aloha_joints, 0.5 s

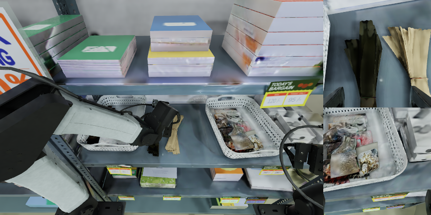R joints 17 5 35 -68 18 12, 134 -325 185, 81 -9 -58, -9 -100 2, 98. L joints -47 89 39 4 -32 -24, 316 100 87, 79 -7 -61, -14 -99 -7, 64. Camera -99 77 550, 75 2 -67, 2 -100 -2
[-0.826, 1.559, 0.679, 0.074, -0.559, -0.418, 0.65, 0.289, 0.084, 0.614, -1.185, 0.322, 0.212, 1.00]

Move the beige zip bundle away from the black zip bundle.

[-0.965, 1.698, 0.725, 0.184, -0.624, -0.569, 0.66, 0.289, 0.084, 0.614, -1.185, 0.322, 0.212, 1.00]
